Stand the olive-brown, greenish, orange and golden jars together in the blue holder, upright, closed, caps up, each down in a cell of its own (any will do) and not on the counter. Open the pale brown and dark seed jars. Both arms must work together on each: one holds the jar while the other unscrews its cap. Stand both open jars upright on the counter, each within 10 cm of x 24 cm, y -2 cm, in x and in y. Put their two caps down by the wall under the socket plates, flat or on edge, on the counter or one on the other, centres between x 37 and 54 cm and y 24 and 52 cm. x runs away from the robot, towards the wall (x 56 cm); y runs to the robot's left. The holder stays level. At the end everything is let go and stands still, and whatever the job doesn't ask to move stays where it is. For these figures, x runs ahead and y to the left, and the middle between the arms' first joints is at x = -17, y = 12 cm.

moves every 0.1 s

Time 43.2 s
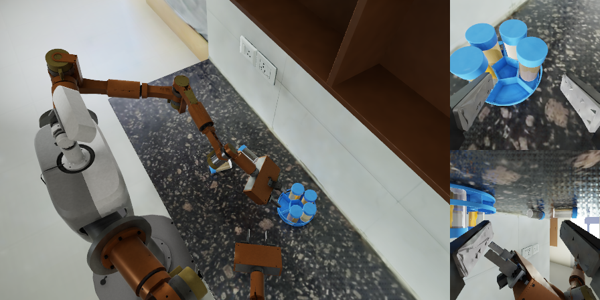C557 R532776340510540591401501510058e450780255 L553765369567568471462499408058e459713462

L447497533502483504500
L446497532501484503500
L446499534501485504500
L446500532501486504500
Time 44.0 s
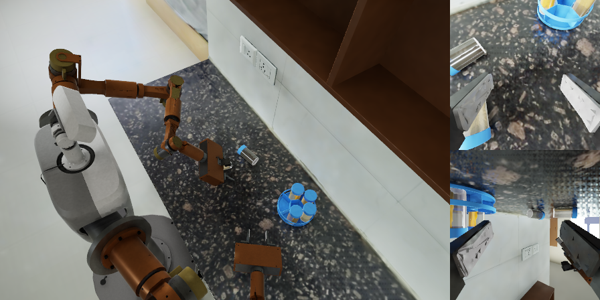C557 R532776340510540591401501510058e450780255 L509764394565576502505499400058e451726475

L446508531500486504500
L448514530500487503500
L454523527500489503500e471540504
L459529523499491503500e466544504
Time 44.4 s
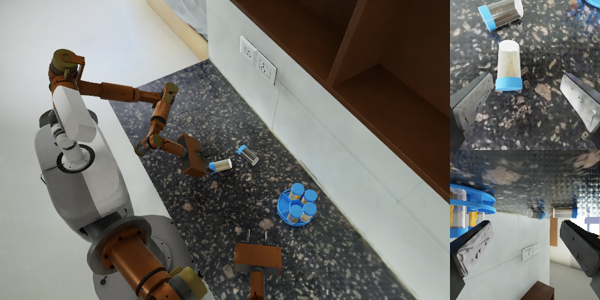C557 R532776340510540591401501510058e450780255 L486771408560579515526499403058e442739477

L470527515499494502500
L481520511500496501500
L492510505
L498503501e495506499
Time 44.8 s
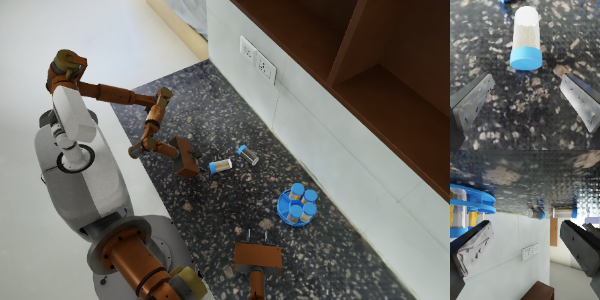C557 R532776340510540591401501510058e450780255 L479778412558580518531499405058e435747479

Le496505498
hold
hold
hold
L507508503500500500508
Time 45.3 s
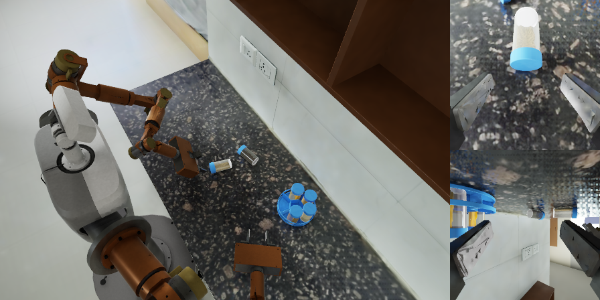C557 R532776340510540591401501510058e450780255 L480778412558580517530499405061e434748479

L514517505501501500508
L519525507
L521529508e485510509
L517524507e485512506
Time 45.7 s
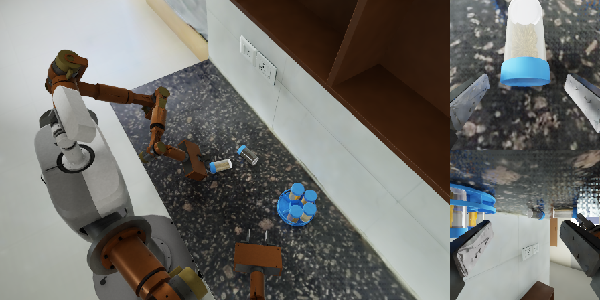C557 R532776340510540591401501510058e450780255 L487789414558580518529500404066e431750482

L511520505
L506510503
L502502502
hold
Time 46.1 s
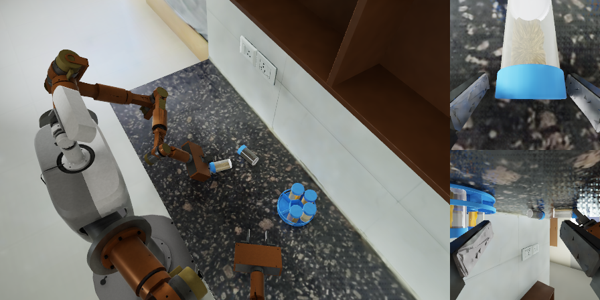C557 R532776340510540591401501510058e450780255 L490792416558580518530500405066e429751483

hold
R500500500500500500505 L500500500500500500460
R500500500500500500505 L500500500500500500460
L500500499500500500460
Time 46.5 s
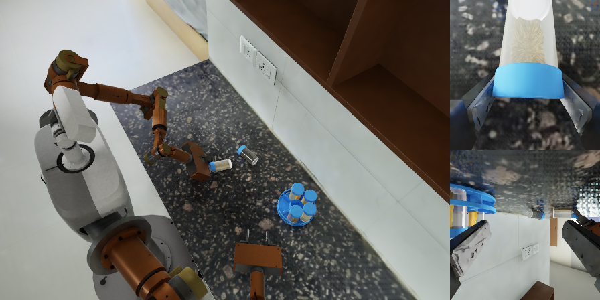C557 R532776340510540591401501510062e450780255 L490792416558580518530500405046e429751483

L500500500500500500460
L500500500500500500460
hold
L501489497499509503490
L502478495498517506490
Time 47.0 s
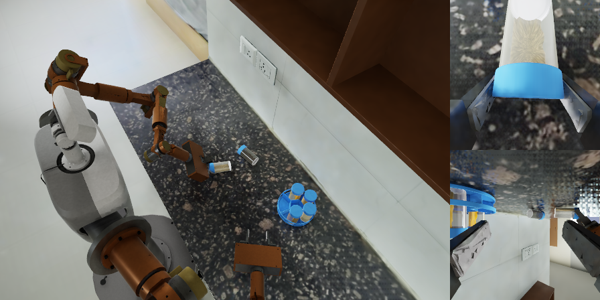C557 R532776340510540591401501510062e450780254 L489790414556582512520500402046e430748486

Re503498484 L504468494498527511490
Re504498480 L505462491499535515490e516463527
L507464491502539516490e521460518
L506471489504541517490
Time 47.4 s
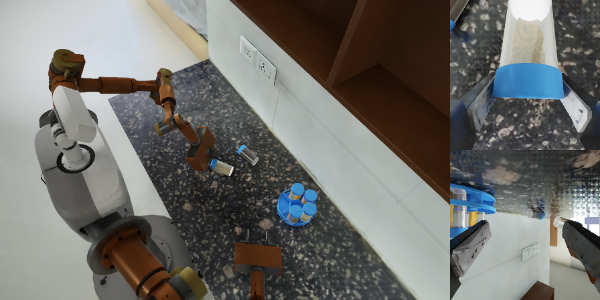C557 R532776340510540591401501510062e451779250 L491777410535593488466501406046e438733494

L506478489507541516490
Re504498486 L507483490510541515490
Re504497483 L505490490513542513490e532467468
L505493490514542511490e529475459
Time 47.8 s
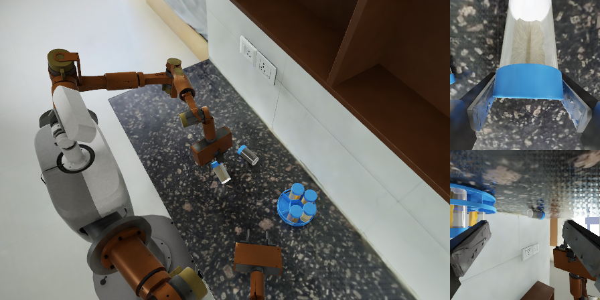C557 R532776340510540591401501510062e452779246 L493771407510599489421501439046e450716489

L504497489516541508490
L506497490517541505490
L506498490519542502490
Re503498491 L506498490519542500490
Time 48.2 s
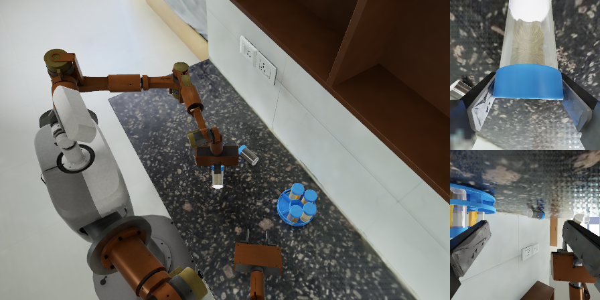C557 R532776340510540591401501510062e453779246 L495771403502599517400500507046e460705469

R494501509500497500500e507500493 L507497490518542496490
R488502518501493500500 L508497490518542493490e506489473
R480502532501487500500 L507498490517542490490e504492483
R474503542500483500500 L506499489515542489490
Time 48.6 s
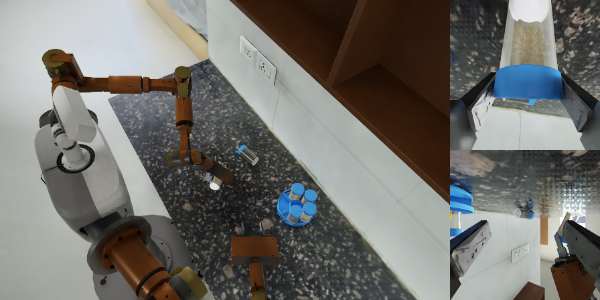C557 R525777350497539592400500496062e459780248 L497770399529590532425501566046e463699459

R471503549500480499500 L507498490512543486490
R469504551500479499500 L508498490510543484490
R471503548501480500500 L508500489508542483490
R473503545501481500500e527505541 L508502488505541482490e493506536
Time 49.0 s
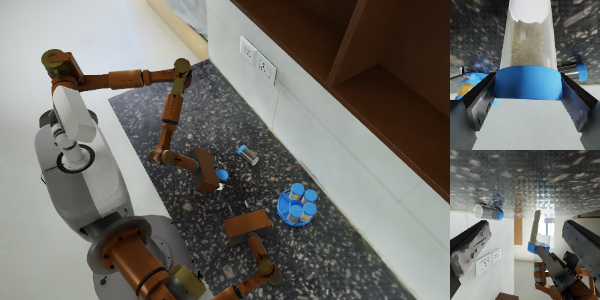C557 R512780370470539587406500467062e472784260 L501769393566574512481501598046e463695465

R480502534500486500500e519502534 L507511489502534485490e490518537
R486500524500491500500 L505521489500527489490
R494500511500496499500 L504520493500515494490
R499500504 L502516500500504498490
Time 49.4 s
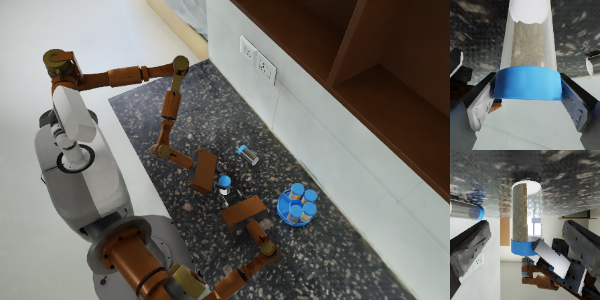C557 R507780379460539583410500456062e477784269 L504776390576565490513501599046e460700476

L500509500
L500503500e498508502
Le498506502
hold
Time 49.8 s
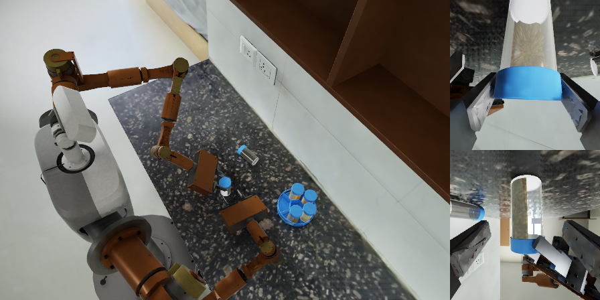C557 R507780379460539583410501456062e477784269 L504777389577563489514501599046e459703476

hold
hold
L500500500500500500515
L500500500500500500515
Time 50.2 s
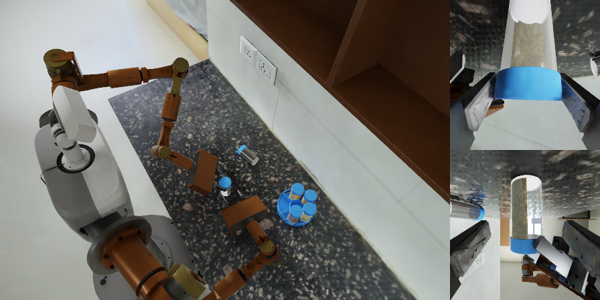C557 R507780379460539583410501456062e477784269 L504777389576563489514501599054e459703476

L500500500500500500511
hold
hold
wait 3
L499500500501496506500
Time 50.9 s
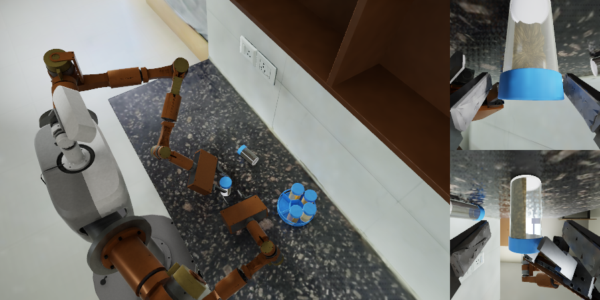C557 R507780379460539583410501456062e477784269 L504778390575566490512501599060e459702476

L499500501502492512500
L499499500501488521500
L499500500500484527500
R496503508500499501500 L500497498498482529500e506487483
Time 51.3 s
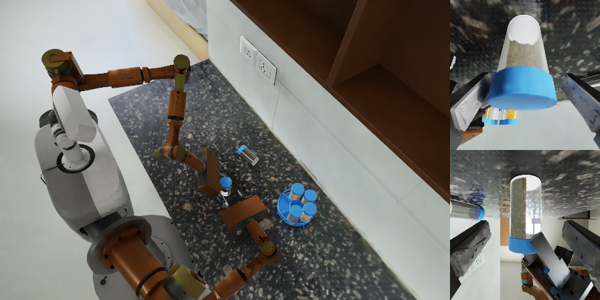C557 R507780379460539583410501456062e477784269 L503778391550586504492500600060e462695470

R491507515 L498498498496481531500e504495485
R488510522 L497499498493482530500
R487512525 L498498498492483527500
R489510522 L499499498494487520500
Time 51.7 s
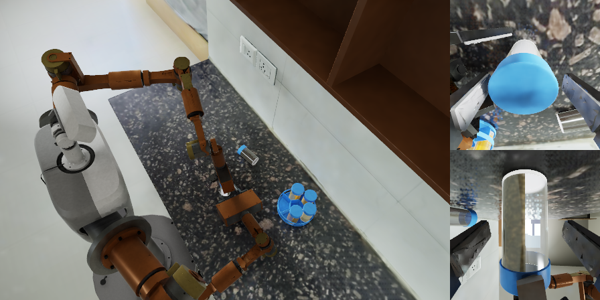C557 R503785388459539583410500456062e475784274 L503777391510599503467500594060e463694465

R491507517e501500503 L499500498495491514500
R495503509e504500498 L499500499497495507500
R499501502
hold
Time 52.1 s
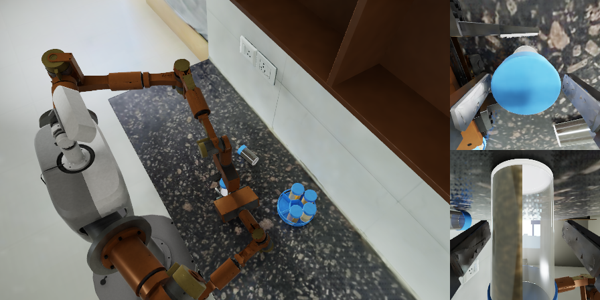C557 R501786391459539582410500456062e475784274 L503777390501600500461500592060e463696464

hold
hold
R501500500501500500460 L499500499500500500460
R502500501501500499460 L499501499501501501460
R503499501500500499463 L499500499501501501460
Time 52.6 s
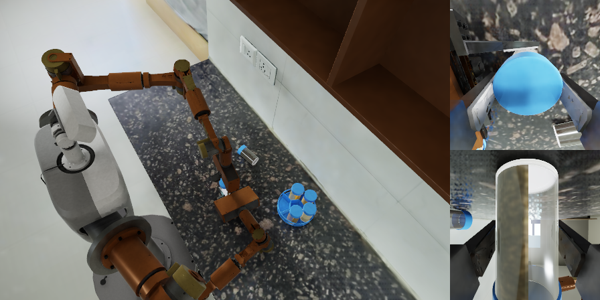C557 R501786391459539583410501456043e475784274 L503777390501600501461500592046e463696463

R501500500500500500464 L500500499500500500460
R500500500500500500464 L500500500500500500460
hold
L500500500500489500490
L500500499500477500490
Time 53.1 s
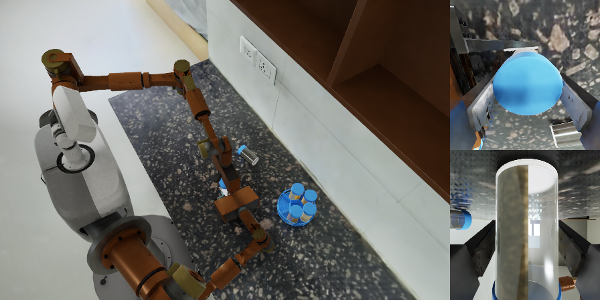C557 R501786391459539582411501455043e476784274 L503777390500600501453499588046e463696463

Re507500493 L499500499500462500490
Re508500492 L500500500500454499490
L500499500500454499490
L500499500500454500490e498513501
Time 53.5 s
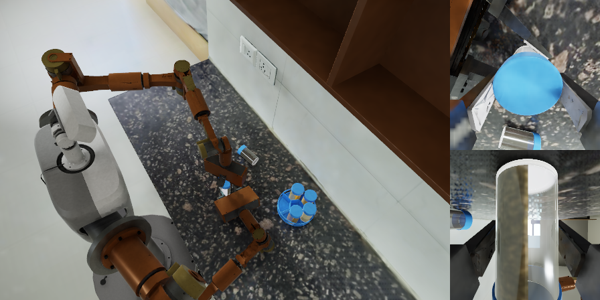C557 R501786391459539583411501455043e477784272 L502777390501600501411500546046e463696463

L500499500500454500490e497516500
L499499499500454500490
L499498499500454500490
L500498499500454500490
